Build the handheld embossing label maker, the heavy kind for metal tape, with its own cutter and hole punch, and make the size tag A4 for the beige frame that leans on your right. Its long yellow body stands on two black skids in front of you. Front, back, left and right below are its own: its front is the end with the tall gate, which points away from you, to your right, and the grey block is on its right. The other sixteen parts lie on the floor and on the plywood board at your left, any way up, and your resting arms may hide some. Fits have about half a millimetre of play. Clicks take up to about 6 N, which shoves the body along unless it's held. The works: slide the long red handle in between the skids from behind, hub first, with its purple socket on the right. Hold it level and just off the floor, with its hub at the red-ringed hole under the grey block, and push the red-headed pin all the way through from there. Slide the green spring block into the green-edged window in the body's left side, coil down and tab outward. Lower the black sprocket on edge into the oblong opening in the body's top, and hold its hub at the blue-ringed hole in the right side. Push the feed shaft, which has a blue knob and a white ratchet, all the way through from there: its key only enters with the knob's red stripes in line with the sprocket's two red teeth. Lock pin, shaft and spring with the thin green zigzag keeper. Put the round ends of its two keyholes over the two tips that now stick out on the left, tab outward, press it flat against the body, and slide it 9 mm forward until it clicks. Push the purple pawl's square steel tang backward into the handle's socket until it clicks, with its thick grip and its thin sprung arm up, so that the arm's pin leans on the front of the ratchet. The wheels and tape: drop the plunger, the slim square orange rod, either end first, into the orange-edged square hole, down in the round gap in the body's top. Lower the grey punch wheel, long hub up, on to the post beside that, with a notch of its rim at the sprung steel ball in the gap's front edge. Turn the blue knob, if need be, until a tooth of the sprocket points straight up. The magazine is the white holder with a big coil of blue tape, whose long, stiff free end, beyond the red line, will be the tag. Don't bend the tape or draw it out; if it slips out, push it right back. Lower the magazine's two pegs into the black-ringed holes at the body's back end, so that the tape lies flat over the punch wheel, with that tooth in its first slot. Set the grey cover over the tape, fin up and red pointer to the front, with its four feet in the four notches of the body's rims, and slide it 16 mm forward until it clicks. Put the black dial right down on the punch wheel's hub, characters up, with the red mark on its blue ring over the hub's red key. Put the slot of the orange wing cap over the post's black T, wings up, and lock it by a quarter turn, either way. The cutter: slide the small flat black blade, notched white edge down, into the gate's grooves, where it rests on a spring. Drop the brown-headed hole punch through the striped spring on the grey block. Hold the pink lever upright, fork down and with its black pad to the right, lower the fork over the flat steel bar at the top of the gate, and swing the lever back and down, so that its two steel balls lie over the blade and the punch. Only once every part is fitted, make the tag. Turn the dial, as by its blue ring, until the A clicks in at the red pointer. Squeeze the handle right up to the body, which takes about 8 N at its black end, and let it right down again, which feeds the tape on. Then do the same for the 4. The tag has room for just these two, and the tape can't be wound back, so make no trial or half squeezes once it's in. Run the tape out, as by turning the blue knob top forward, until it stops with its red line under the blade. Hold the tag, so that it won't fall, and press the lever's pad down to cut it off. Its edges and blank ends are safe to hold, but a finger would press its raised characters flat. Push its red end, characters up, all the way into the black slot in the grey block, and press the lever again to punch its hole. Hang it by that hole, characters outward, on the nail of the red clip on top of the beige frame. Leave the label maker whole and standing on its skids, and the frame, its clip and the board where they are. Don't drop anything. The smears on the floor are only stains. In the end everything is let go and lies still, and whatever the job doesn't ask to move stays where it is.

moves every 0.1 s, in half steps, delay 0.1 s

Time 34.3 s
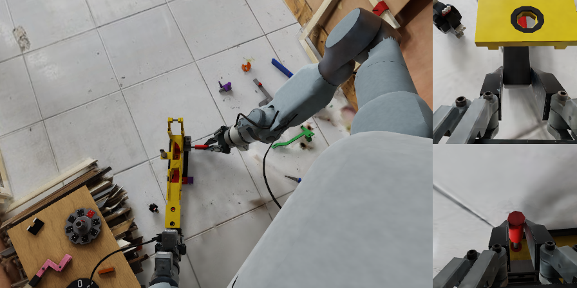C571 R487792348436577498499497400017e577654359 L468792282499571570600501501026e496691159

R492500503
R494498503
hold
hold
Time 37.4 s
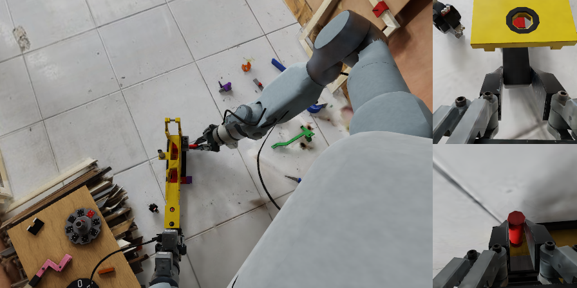C571 R478792349436577494504496400017e572656359 L468792282499571570600500501026e496691159

R476492502 L496498502
R476490502 L496498502
R475490501
R473488502
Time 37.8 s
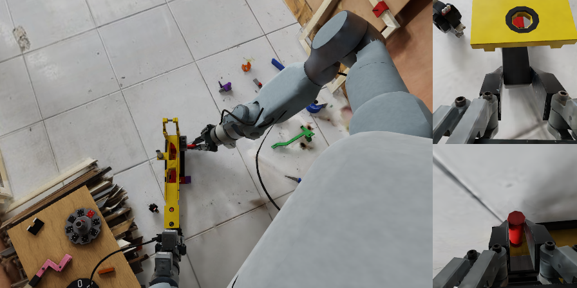C571 R477792349437577494504496400017e571656359 L468792282499571570600500501026e496691159

R476490502
R479490502
R482490502
R482490502
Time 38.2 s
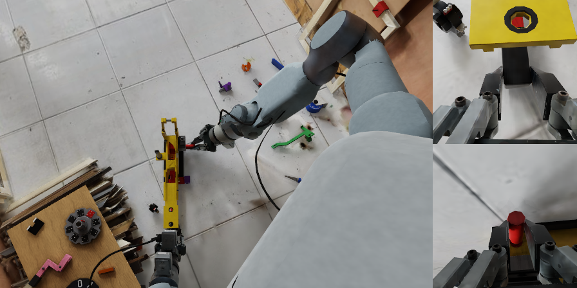C571 R476792349437577494504496400017e570656360 L468792282499571570600501501026e496691159

R482490502
R482490502
R482490502
R482490502
R487490502
R493490502500498503490
R496492504
R499492504501496501490
R489494503
R480494501
R479494499
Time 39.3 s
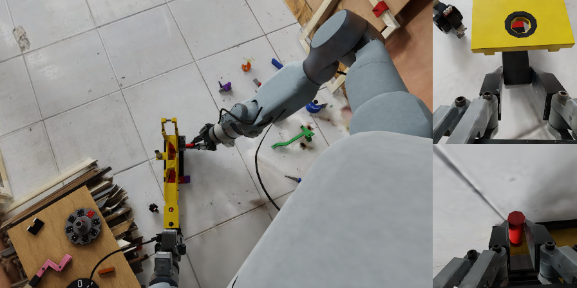C571 R475792349437577494506496400017e570656360 L468792282499571570600501501026e496691159

R482494499
R483494501
R480492501
R480492501499500504490
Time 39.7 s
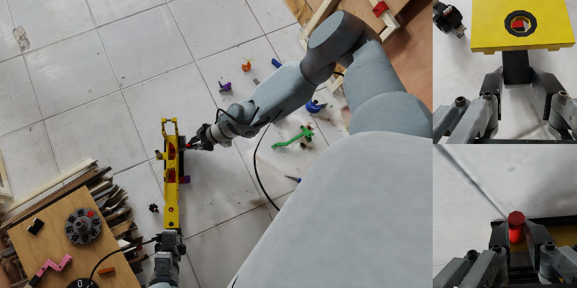C571 R474792349437578494506496400017e569656360 L468792282499571570600501501026e496691159

R480490501
R477488501
R479488499
R480490501
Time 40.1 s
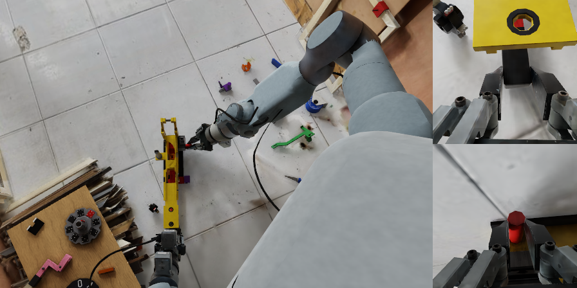C571 R473792349437577493506496400017e568657360 L468792282499571570600501501026e496691159

R480490501
R483490501
R483488501
R483488501
R483488501
R483488501
R483488501 L501500499500498500514
R486490500 L501500499500498500514
R489494500 L501500499500498500512
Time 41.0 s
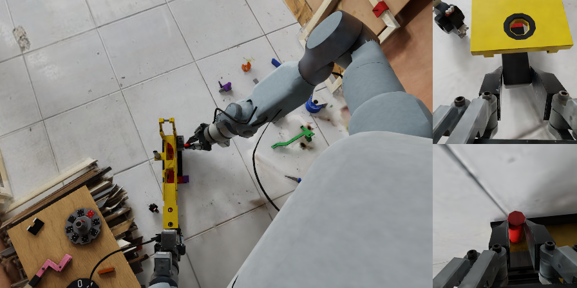C571 R471790349436577493506496400017e568657360 L468792282499571570600500501035e496691159

hold
L497486486
L496470475
L495442470
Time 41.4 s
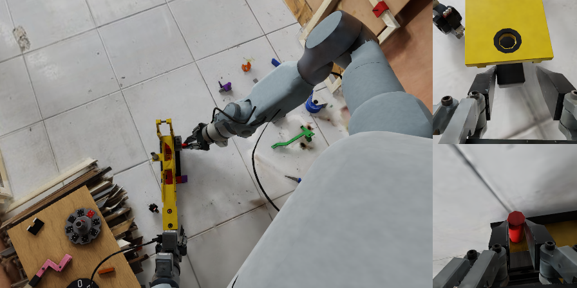C571 R470790349436576493506496400017e568657360 L469790280499571570600500501040e497689156

R504502501 L494422475
R503504494500486500490 L490396490
R500504489500474500490 L490386499
R501506487501468499490 L482386525506508500500
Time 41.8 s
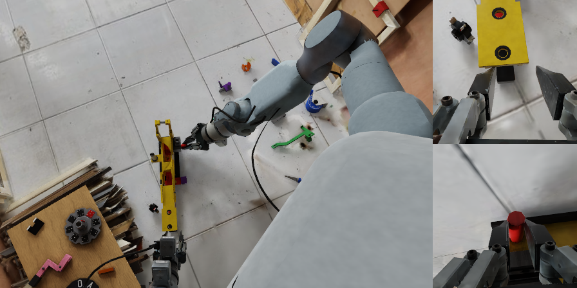C571 R469790348436576487515496401017e566656360 L470773276499572569600499501040e495684148

R502508486501468499490 L475392545508516500500
R502508483500468497490 L446408572511530502500
R508512474498466496490 L435420595513542504500
R512514470498464496490 L410432599510548507500
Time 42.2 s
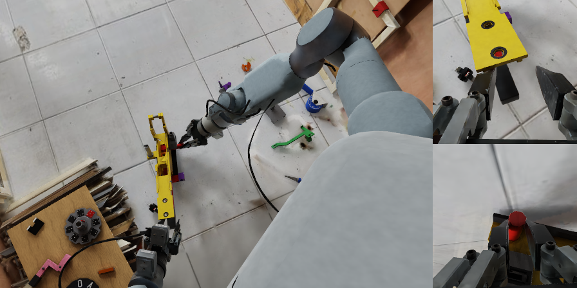C571 R466788347439575475535498406019e562655361 L467755287519568571597496478039e481683153

R516516468498464496482 L401440594506552508500
R520518475500478494480 L421466555502528507500
R522516485500492494480 L454490523500504506500
R524516489500496494480 L489506500
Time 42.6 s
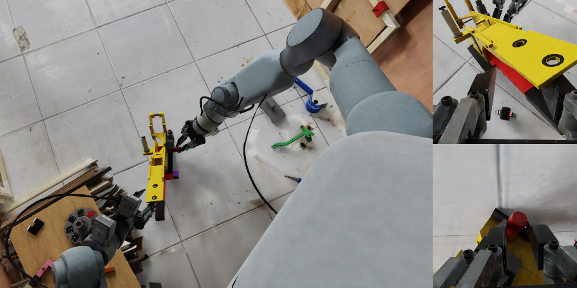C571 R465788344442574466548498412021e558655360 L456747298533566567590500456040e462685167

R524516489500496494490 L487500502
R524516489500498494490 L486500503
R524516489500498494490 L486500503
R524516489500498494490 L486498503
R524516489500498494490 L486498503
R524516489500496494490 L486500503
R524516489500496494490 L486500503
R524516489500498494490 L486498503
R524516489 L484498502
R524516489498498496490 L484498502
R524516489498498496490 L484500502
R524516489500498494490 L484500502
R524516489500498494490 L487498502
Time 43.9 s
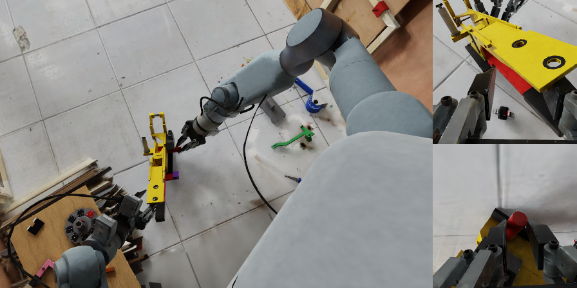C571 R465788344442574466549498413021e558655360 L456748298534567567590499456040e462685167

R524516489500496494490 L487498502
R521514489500506494490 L487500502
R518514492498516496490 L487500502
R517512491498520496490 L487500502
R517508494500520497490 L490498502
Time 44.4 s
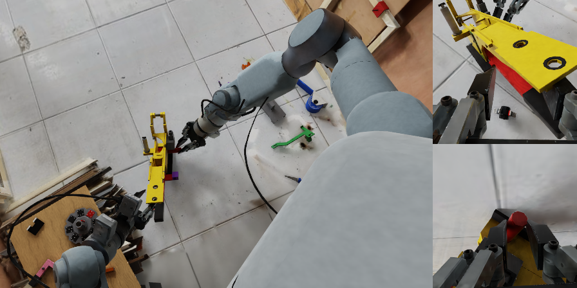C571 R465789344440575470542498409021e559656360 L456748298533567567590500456040e462685167

R514506494500522497490 L490498502
R513506495500522497490 L490498502
R510506495499520499490 L490498502
R510506495499520499490 L490498502
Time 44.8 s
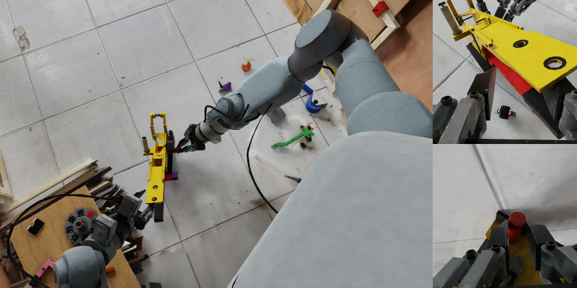C571 R465789344436574482525498403017e563656360 L455748298533567567590500456040e462685167

R508504497499522499490 L494500500
R508504497501522499490
R508504497501512499490
R511504494
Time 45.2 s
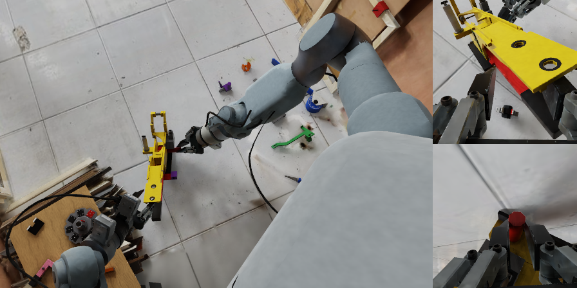C571 R464789345433574491512499401016e565658359 L455748298532567567590500457040e462685167

R510506495
R510506495
R510506495
R510506495
R510506495
R510506495
R507504496
R507504496
R506504497
R506504497
R506504497
R506504497
R506504497
R506504497
R506502497
R504502498
R503502497
R503502497
R503502497
R503502497
R503502497
hold
R503504497499498499490 L502512489503498500500
R501504496499496499490 L508524477506496500500
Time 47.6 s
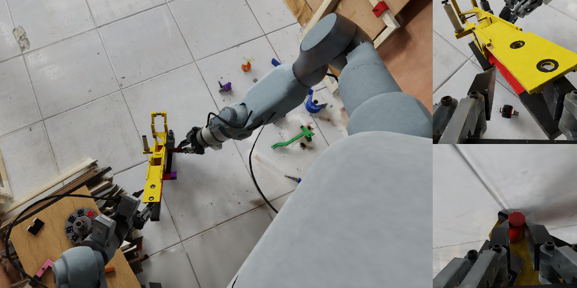C571 R465789345434574491512498401016e565658359 L454748298531566568590501457040e463685165

R501504496500494500490 L513534466507496498500
R501504496500494500490 L515534467507496498500
R500504494500494500490 L512536470506494500500
R500504494500494500490 L513534471507494501500
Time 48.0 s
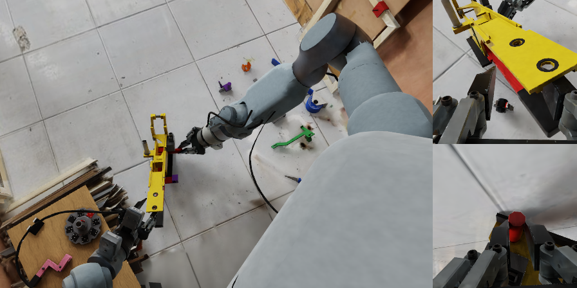C571 R465789344434574488515498401016e565658359 L456755292529562573592503461040e468685160

R500504494500494500490 L515536473508494500500
R500506494500494500490 L515538473507494498500
R498506496500494500490 L513538474506494500500
R498504496500494500490 L515536475506496500500
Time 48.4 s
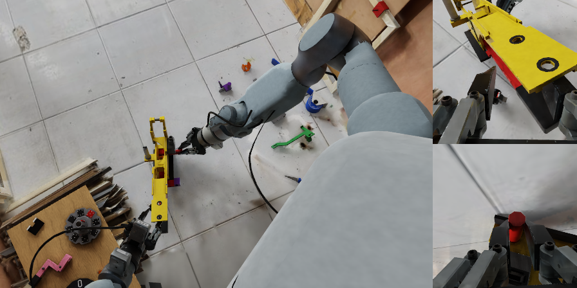C571 R466790343435574486519498402016e564658359 L459762287525558577593506465040e474684155

R498504496500494500490 L516538477506496500500
R497504494500494500490 L514540480507494501500
R497504494500494500490 L515540481507494501500
R497504494 L516538483506496500500
